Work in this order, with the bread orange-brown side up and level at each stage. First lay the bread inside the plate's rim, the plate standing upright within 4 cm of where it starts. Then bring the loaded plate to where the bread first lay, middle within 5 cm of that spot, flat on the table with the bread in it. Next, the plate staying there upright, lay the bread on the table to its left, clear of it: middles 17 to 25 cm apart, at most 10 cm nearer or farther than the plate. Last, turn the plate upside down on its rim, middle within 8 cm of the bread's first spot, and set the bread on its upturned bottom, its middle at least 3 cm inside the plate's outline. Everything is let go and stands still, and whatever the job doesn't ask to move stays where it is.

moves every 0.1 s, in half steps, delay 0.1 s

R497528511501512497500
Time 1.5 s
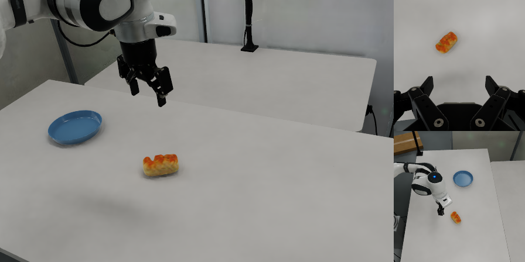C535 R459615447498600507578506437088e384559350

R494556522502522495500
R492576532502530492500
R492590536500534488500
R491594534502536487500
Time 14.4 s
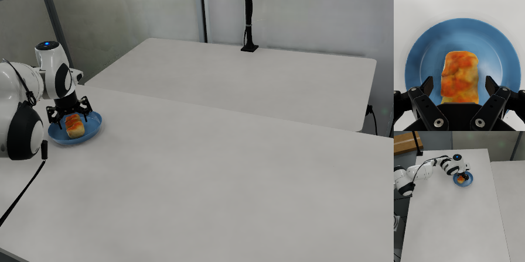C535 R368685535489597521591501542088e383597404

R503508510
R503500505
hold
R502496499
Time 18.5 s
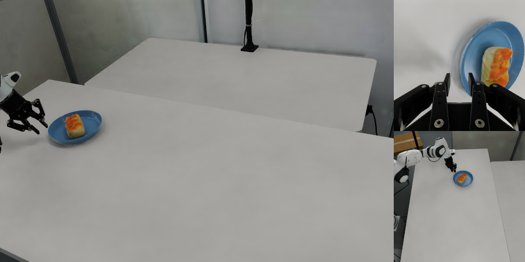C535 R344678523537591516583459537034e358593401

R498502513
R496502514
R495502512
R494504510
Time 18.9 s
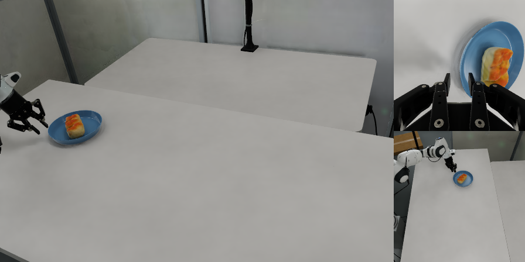C535 R345678524538591517583459537034e357594401

R495504507
R496502505
R499500503
hold
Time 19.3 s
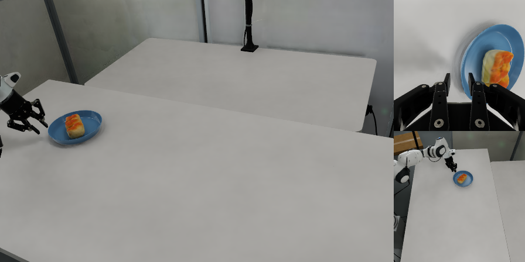C535 R344678525538591517583459537034e357595402

hold
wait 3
R510520501
R518538504
R520548507500500500494
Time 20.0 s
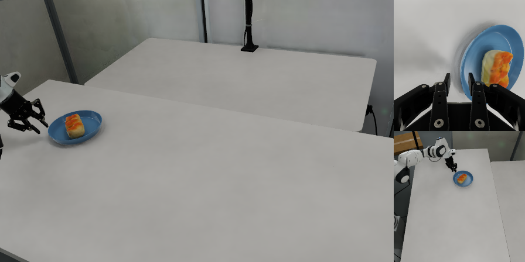C535 R345679525538591516583458537034e357596402

R519552510500500500494
R514544513503498501493
R509536516505498504500
R504524516505498504491
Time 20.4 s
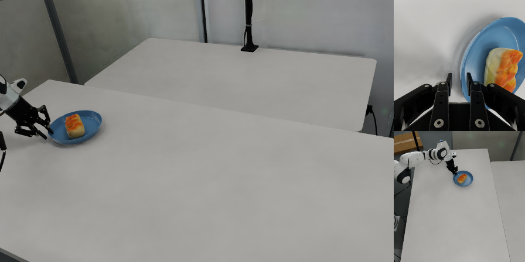C535 R348686524540590514582457538027e357598404

R500514513506498506492
R498508513506498503485
R498506513506498503492
R497506511505498504486
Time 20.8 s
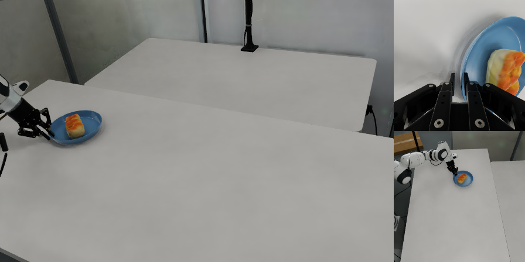C535 R349687525540590515582457538011e357599404

R496506509505500504493
R497504506505500504490
R496504502
R497496499
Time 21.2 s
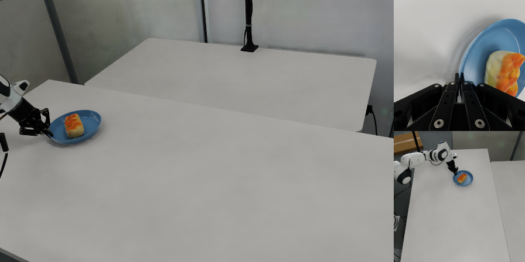C535 R348687526539591517583457537004e357599404

R498488496
R498470496
R500454496
R500456496
R501462493
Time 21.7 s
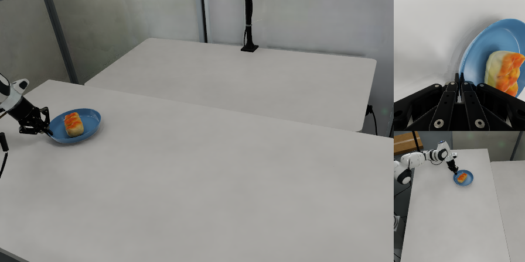C535 R348685528539590518583457536004e358598404

R500474488
R500482487
R500484487
R501486486
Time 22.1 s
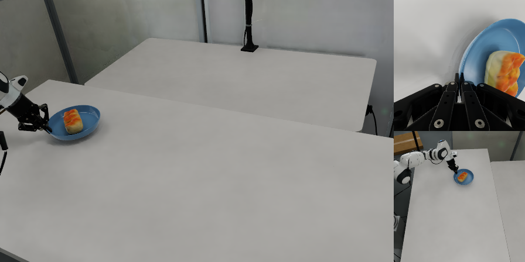C535 R348683528539590519583457536004e358597404

R500488487
R499494489
R500498491
R499502494
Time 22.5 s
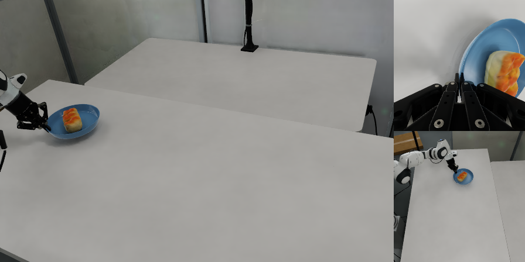C535 R348681527538591517583458537004e358596403

R500504496
R501504497
R501504497
hold
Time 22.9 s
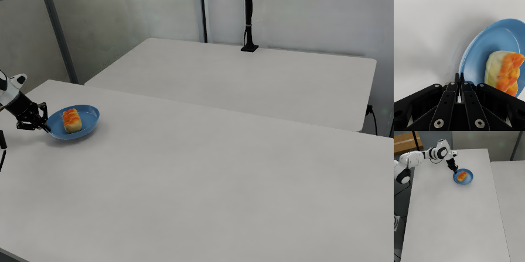C535 R348681526538591517583458537004e358596403

hold
hold
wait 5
R524500485
R547500465
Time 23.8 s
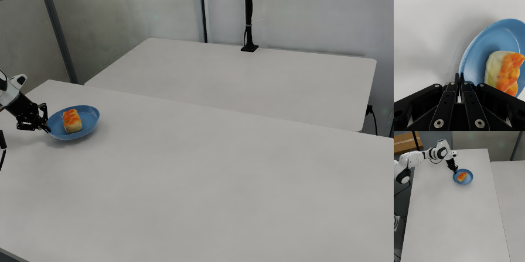C535 R348681525539591516583458537004e359595402

R551498463
R561496453
R566496446
R571496438
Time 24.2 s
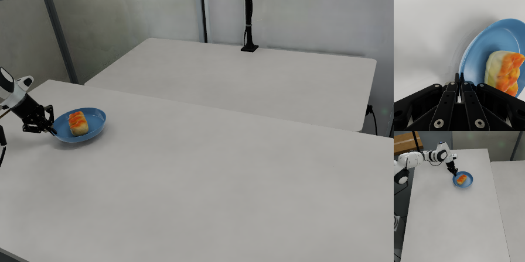C535 R357682520538591515583459537004e363589398

R557496451
R561494449
R564494447
R572494445
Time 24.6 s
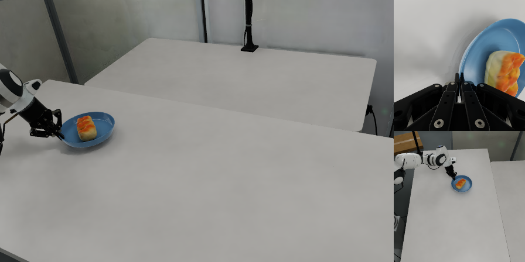C535 R366682512537592515584460537004e367581392

R561492458
R565490456505496497497
R567490456505496497497
R575490450504494495497
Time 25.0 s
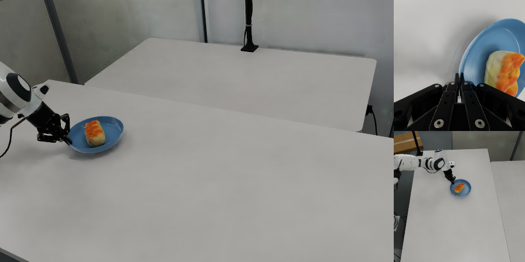C535 R375682504537592514584460536004e370575386

R562490464503494496497
R563488461504494498497
R566488462505496497497
R574488455505496497497
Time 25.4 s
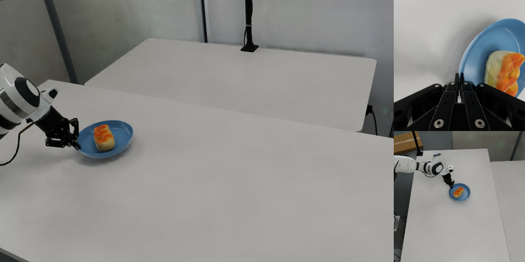C535 R385682496537592514584460536004e373570380

R560488467505496497497
R561488466505494497497
R565486465505494497497
R574486460505494497497
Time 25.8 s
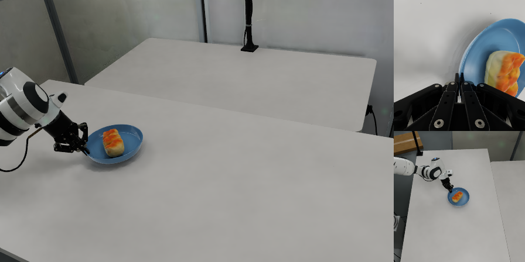C535 R395682487537592514584460536004e375566374

R562486471505494497497
R563486470505494497497
R566486466505494497497
R575486462505494497497
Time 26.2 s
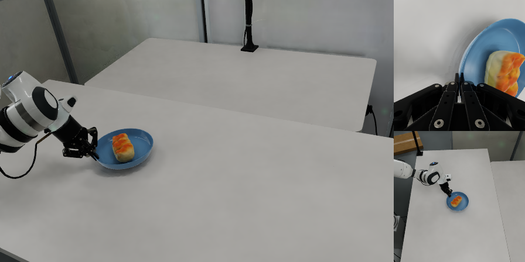C535 R405682480537592514584460536004e377564368

R563484473505494497497
R564482472505496497497
R566482471505494497497
R575484466504494495497
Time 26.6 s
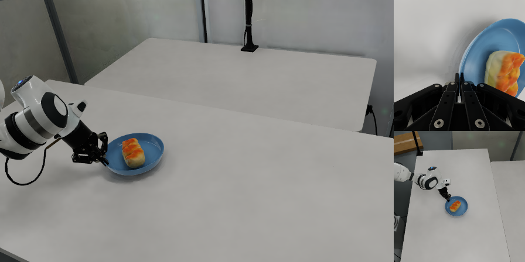C535 R413682473537592514585460536004e378562364

R564484476504494495497
R565484474505494497497
R565484474505494497497
R568484474505494497497
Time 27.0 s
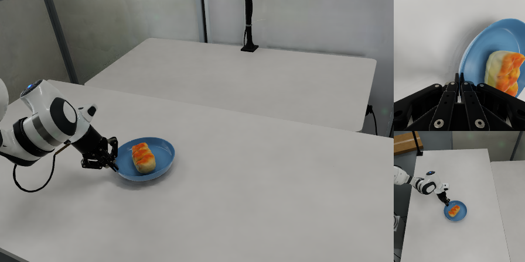C535 R423683465537592514585461536004e379560359

R564492479504496495497
R554498486504496495497
R543502495504494495497
R531506506505494497497
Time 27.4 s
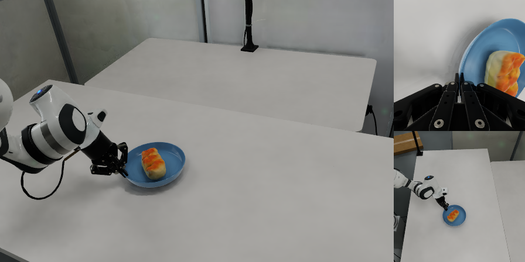C535 R429684460537592514585460536004e380560357

R526508513505494497497
R521508518504494495497
R519504522504496495497
R519506526504496495497
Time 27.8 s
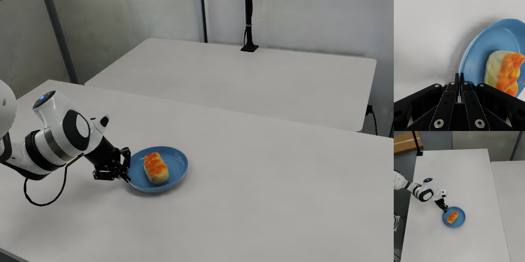C535 R430686458537592515584460537004e381560357

R518510529505498497497
R518510529
R516512530
R516512530
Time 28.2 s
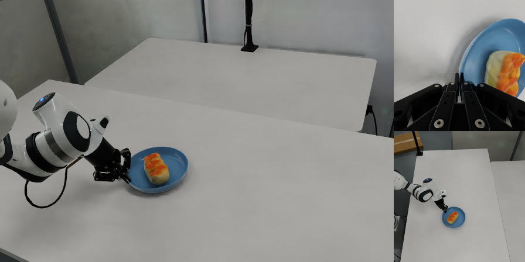C535 R430687458537591515584460537004e381560357

R515510528
R517508527
R517508527504498498514
R517506527504498498508
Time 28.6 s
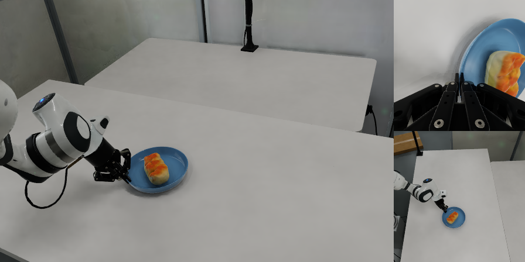C535 R430687458537591515584460537004e381560357

R517506527504498498524
R517502527504500498512
R514498526504500498515
R513498525
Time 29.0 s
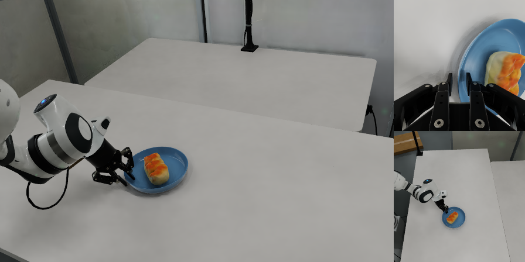C535 R431687458537591516584460537028e381560358

R512498526
R512498526
R512498523
R511500519
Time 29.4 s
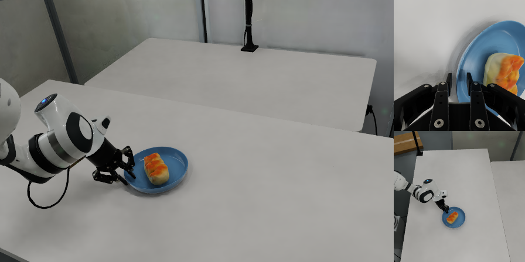C535 R431687460537591517583459537028e381560359

R508500511
R503500505
hold
hold
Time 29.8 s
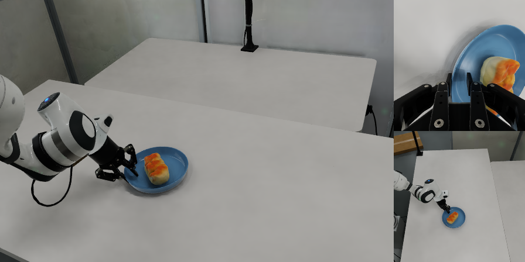C535 R433687462538591517583458537028e382561360

hold
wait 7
R480464488500500500511
R460428481500500500511
R464402476497500506526
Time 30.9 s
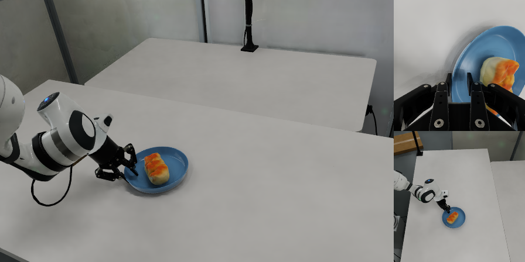C535 R432685463538591518583458536039e381560358

R471390468492500514516
R511418474484500525525
R544452485479500532513
R546480497483498527510
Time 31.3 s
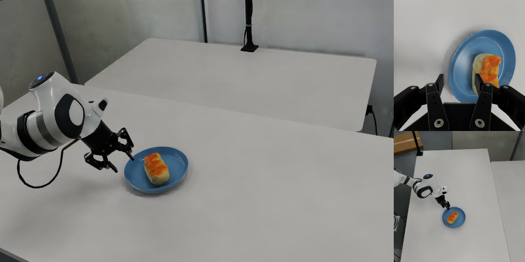C535 R431672460530594515587467536066e379558352

R559498511483496527511
R555510518481496528511
R554514523482496530509
R539510522487496523500
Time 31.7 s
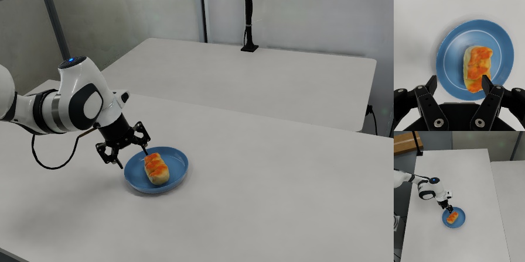C535 R441671460517598508591481537077e382560356

R533510523488496520510
R524508519488496520511
R519504519490496519510
R519502517492496518500
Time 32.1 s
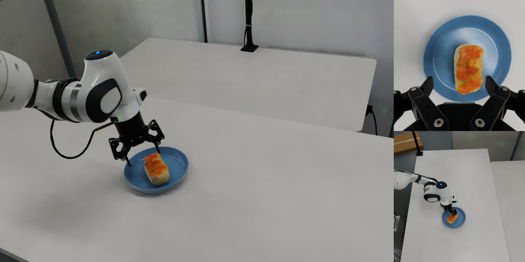C535 R447672462511599504592489538087e385562362

R515502515492496518500
R512502514493496517500
R509502513493496517500
R509502513493496517500
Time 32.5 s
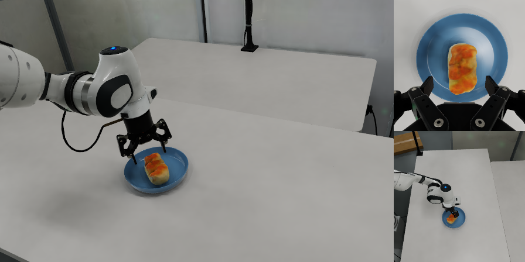C535 R450672463506600502593494537087e388564366

R504502511494496515500
R500500512496496514500
R494500510497496511500
R489500508499494510500
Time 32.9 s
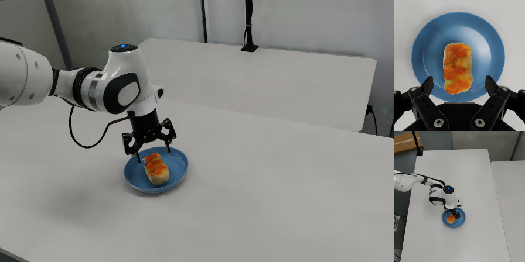C535 R452673464504600501593496537087e389565368

R488498507499494510500
R487498505499494510500
R489498506498496508500
R493500504
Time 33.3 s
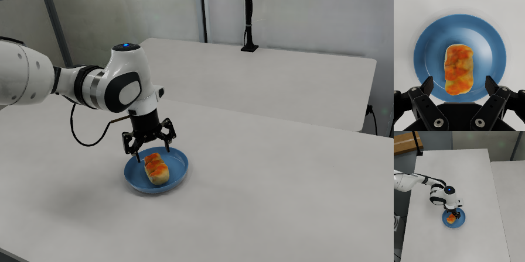C535 R451672464501600500592499539087e390566368

R495502503
R496502502
hold
hold
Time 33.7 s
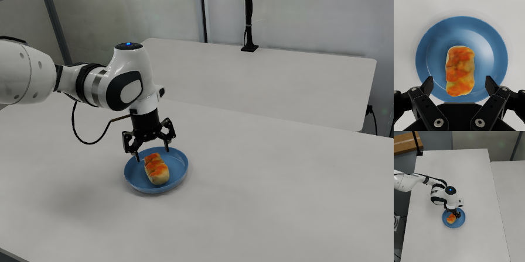C535 R450673465500600499592500540087e390566369

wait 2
R499526498
R499554498
R499570498
R502576499
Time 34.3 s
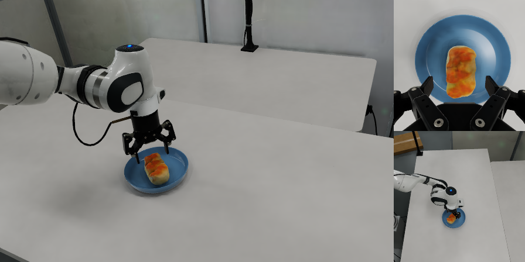C535 R450677464499600498592502539087e391567371

R503566501
R503554501505502497500
R501532502507502496460
R501516502507502496460
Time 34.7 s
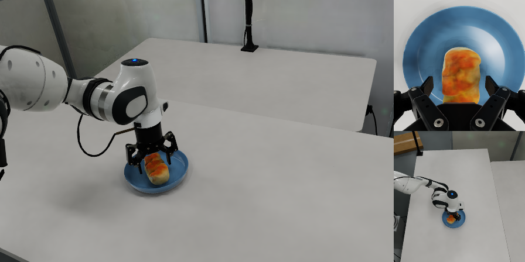C535 R450686464498600497592503539086e393570374

R500504500507500496460
R498500501507500496460
R497500499505500497460
R497500499505500497460
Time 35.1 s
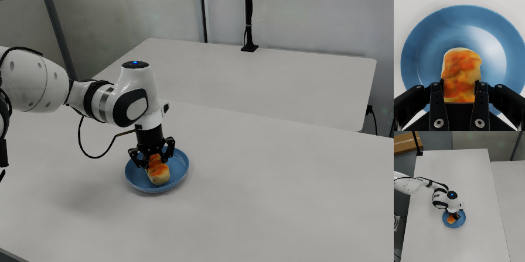C535 R450686465499600498592502539042e393570374

R499500498505500497460
R499498498505500497460
R499482498505500497460
R498466496
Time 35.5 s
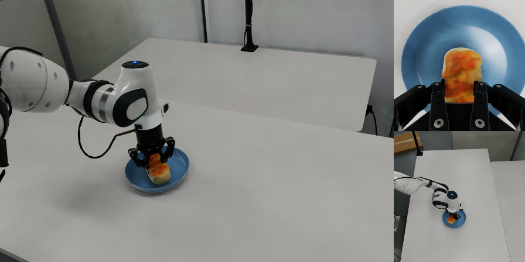C535 R451686465499600498592502539042e393569374

R498436496
R497410495
R495424491
R494446489
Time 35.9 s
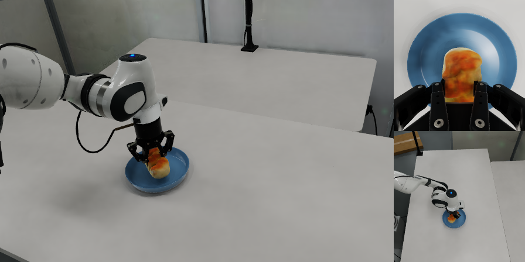C535 R451677466500600501592500539042e391568371

R496474489
R497492490
R497496490
R498496492
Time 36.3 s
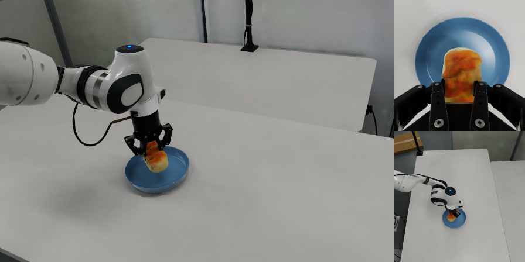C535 R450674465499600501592500539042e391567369

R499496494
R500496496
R502496495
R502496495
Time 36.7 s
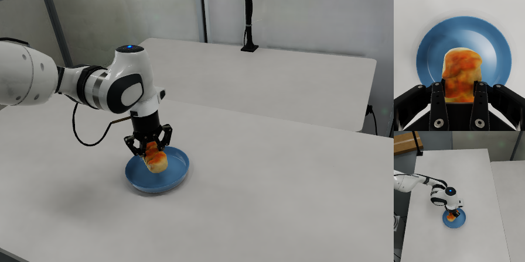C535 R450674465499600500592501539042e390566369

R500498496
hold
hold
hold
